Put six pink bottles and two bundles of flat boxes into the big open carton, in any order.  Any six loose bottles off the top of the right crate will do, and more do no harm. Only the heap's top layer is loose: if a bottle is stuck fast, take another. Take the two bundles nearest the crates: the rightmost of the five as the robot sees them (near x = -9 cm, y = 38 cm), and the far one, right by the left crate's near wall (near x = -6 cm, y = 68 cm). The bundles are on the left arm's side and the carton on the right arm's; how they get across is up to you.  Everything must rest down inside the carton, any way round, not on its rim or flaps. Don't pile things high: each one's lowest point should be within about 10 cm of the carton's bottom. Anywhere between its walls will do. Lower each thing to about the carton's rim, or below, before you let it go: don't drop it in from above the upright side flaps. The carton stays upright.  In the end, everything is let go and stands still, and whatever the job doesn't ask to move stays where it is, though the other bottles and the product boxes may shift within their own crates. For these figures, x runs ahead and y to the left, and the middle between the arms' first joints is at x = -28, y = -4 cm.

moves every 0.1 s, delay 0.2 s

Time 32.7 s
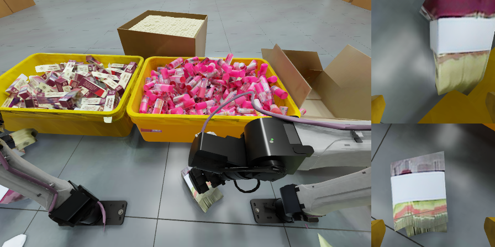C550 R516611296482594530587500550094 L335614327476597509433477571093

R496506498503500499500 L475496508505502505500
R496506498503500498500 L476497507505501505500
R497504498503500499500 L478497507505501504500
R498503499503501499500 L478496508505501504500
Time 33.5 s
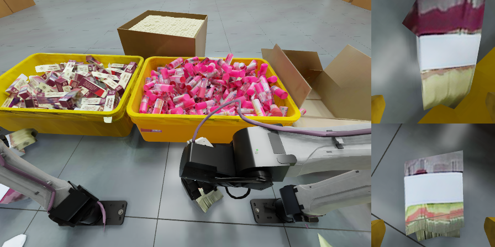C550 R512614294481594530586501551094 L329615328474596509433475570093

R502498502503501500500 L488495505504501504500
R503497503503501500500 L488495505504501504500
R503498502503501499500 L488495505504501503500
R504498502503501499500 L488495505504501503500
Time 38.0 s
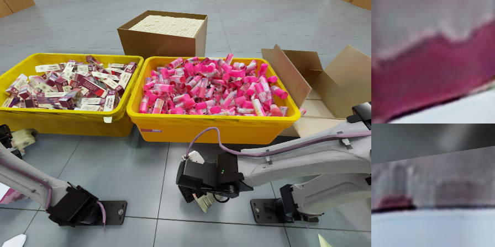C550 R509640299481593532584499554094 L321637329472595515438470572093

hold
R500500500500501500460 L500500500500500500460
R500500500500501500460 L500500500500500500460
R500500500500501500460 L500500500500500500460
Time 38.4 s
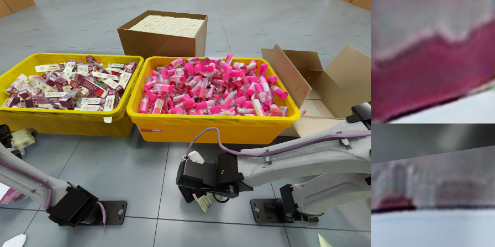C550 R509640299481593532584499554088 L320637329471595515438470572085

R500500500500501500460 L501500499499499499460
R500500500500500500460 L501500499499499499460
R500500500500500500460 L501500499499500499460
R500487500 L503492497
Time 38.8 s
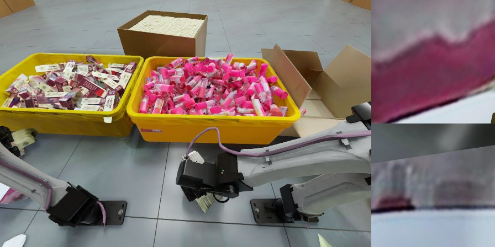C550 R509640299481593532584499554079 L320637330471595515438469572062

R500475500 L505484494
R503460501 L506477492
R503448503 L507471491
R502439506501501505490 L508465490
R502449506501500504490 L506464492
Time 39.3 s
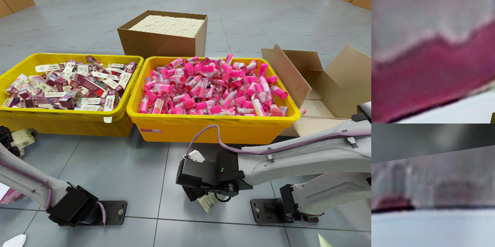C550 R511636298485594531584496554079 L321637329472595515437470572061

R517447510501501504490 L506450491501500503490
R531443515501502504490 L505435490502500505490
R540432520502505505490 L515423485503500507490
R527444514503503505490 L509430490505500509490
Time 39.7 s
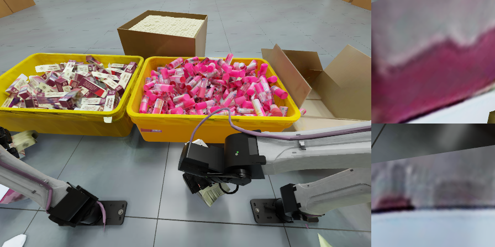C550 R515621301483594531586499551079 L326634324480597510435479573059

R528446513502503505490 L519433487504501509490
R528456511502502503490 L526450486503501506490
R531453513502504503490 L534462484502502504490
R528449513504504505490 L535465483502502504490
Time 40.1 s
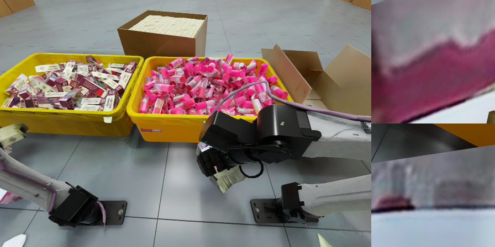C550 R523608307481593533589502545079 L330618321475596513436474572059

R520457508503502505490 L526468489503501505490
R521460509503503505490 L524469493503502506490
R523461510503505504490 L526472496503503506490
R527456513504507505490 L533474495503505505490
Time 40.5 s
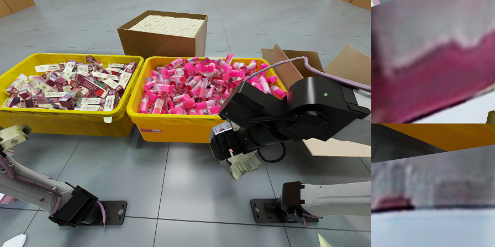C550 R531597311482592535592503538079 L341613315476596512437475573058

R521460511505505506490 L528474497503505505490
R523462511505506506490 L528475501504506506490
R525464513505508505490 L530478504504507506490
R528461517506510505490 L536481505504509505490
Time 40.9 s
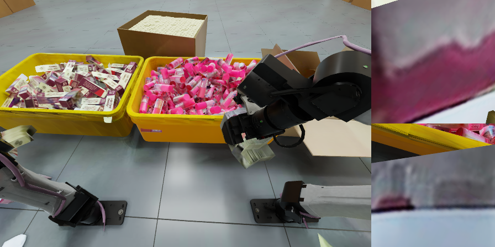C550 R539587317485591538596504528079 L350609312476596513439475575058

R522465514506508505490 L529481505504508504490
R522468515506508504490 L529482506504509505490
R524470517506510503490 L531484507504510505490
R528467521506512504490 L539486508503512504490
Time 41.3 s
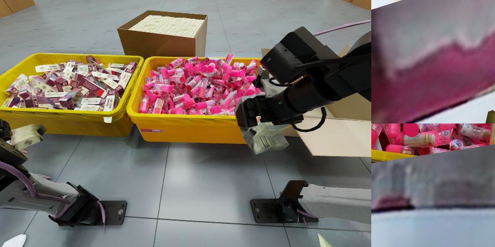C550 R547580322488590541599506516079 L360607313477596514444475579058

R519473516506508503490 L528485506504509504490
R518474516507507503490 L526486507504509504490
R520475518508507503490 L528489508504511504490
R528471525509512503490 L536491509504514504490
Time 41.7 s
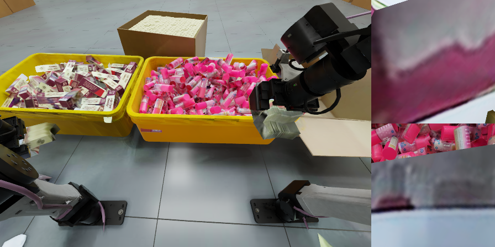C550 R556574328494590544600506501079 L370606314478596517452474584058

R521473521509509503490 L529489507504511504490
R519474522509506502490 L526488506504511504490
R521476524509506501490 L526490507504512504490
R527474530511509501490 L531492508504514503490
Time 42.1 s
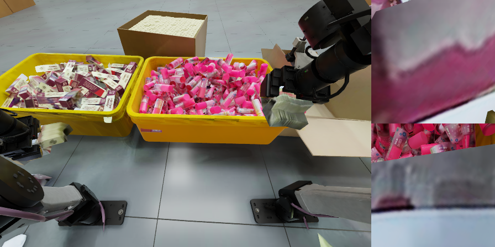C550 R565570335500589546599507486079 L380606316480596520464474589057

R521475526511507501490 L526491506504512503490
R520474528512505501490 L524490504505511503490
R522473532513505501490 L525491504505512503490
R527472537514506500490 L530492504505514503490
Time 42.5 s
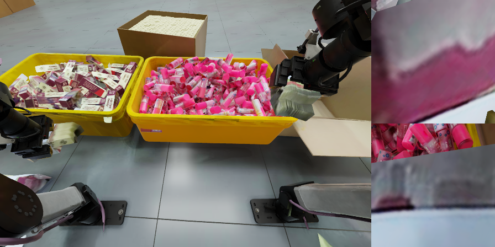C550 R574568341506588546596506474079 L389606317483596522475474593057

R522474532513504499490 L525491504505512502490
R521475533514503499490 L524491503505512502490
R522474534514502498490 L524491503504512502490
R527473539515503498490 L529492503504514502490
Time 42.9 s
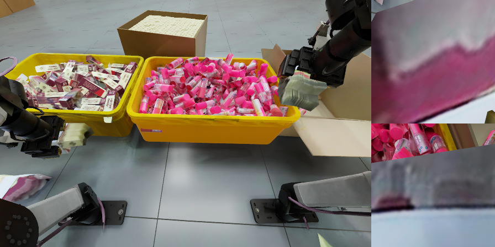C550 R582567349511587548594507466079 L396606318486596525487474596057

R523473535514502498490 L523492502504512502490
R522474536514501497490 L526492500504509501490
R523473536514501497490 L531492498503507501490
R528472540515501496490 L538492498503507500490
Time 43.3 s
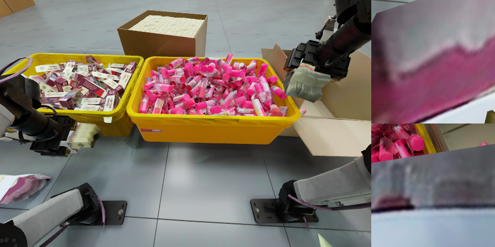C550 R592566358515586549591507460079 L405606318490596526502474597057

R524473535515501496490 L530492497503503500490
R524473535514500496490 L527493494503501500490
R524472536514499495490 L529493492503502501490
R529470541515499495490 L534492492504505501490
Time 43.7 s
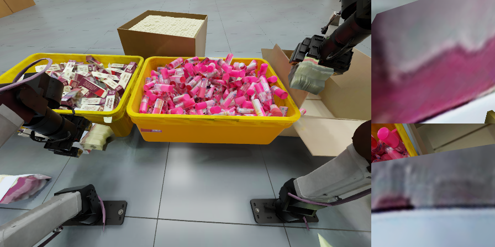C550 R600566366518584550590507456079 L416605318494596526513475596057

R525472535514499495490 L527492493504503500490
R525473534514499494490 L524493492504502500490
R525472536514498494490 L526493491504503501490
R529470540515498493490 L533492490505506501490
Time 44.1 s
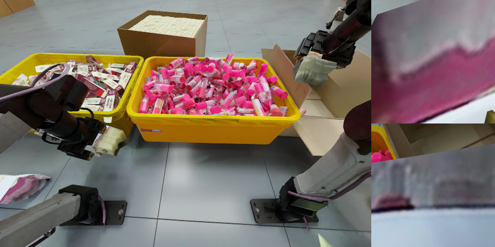C550 R608566376521582552589506454079 L428605315497597525524476594057

R525470535514498494490 L526492492505504500490
R526475534514498493490 L524493494506502499490
R526476534514497492490 L525493495507502499490
R529476539514496492490 L532494494507505499490
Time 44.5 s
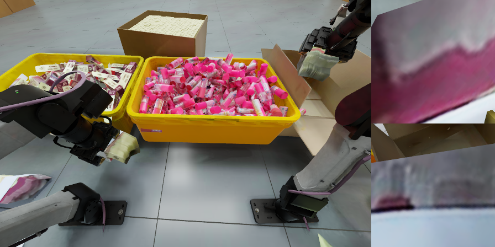C550 R617565385524580555589506454079 L438605311499597525536477590057

R525475535514496492490 L526494497507502498490
R525480535514495492490 L527495499507502498490
R523486533512495492490 L531496500508503497490
R526486538513494491490 L538496498508507496490
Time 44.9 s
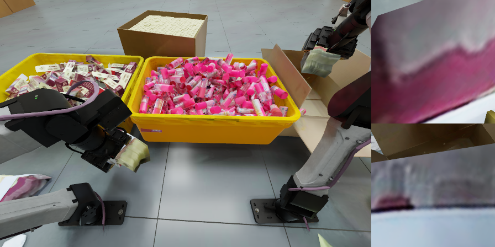C550 R626568394526578557589504455079 L448607307499597525546478586057

R523483535514495491490 L531495500508504494490
R520489532512493491490 L529495502507504494490
R518493530511492491490 L529495502507506494490
R519499533511491491490 L532497501506510495490
